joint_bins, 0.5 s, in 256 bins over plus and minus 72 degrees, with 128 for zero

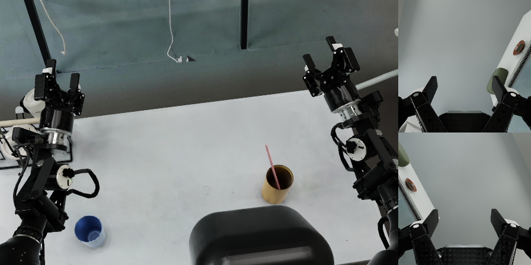R joints 39 -37 55 63 -6 16 16, 604 -321 324, 94 25 24, -11 -45 88, 82. L joints -47 30 -37 -55 1 -7 -28, 638 285 314, 95 -20 24, 15 -38 -91, 87. Camera -55 60 1231, 46 -6 -89, -14 -99 0

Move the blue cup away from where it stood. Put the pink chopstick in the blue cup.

109 93 118 174 91 104 131 200 160 164 135 74 170 171 119 255
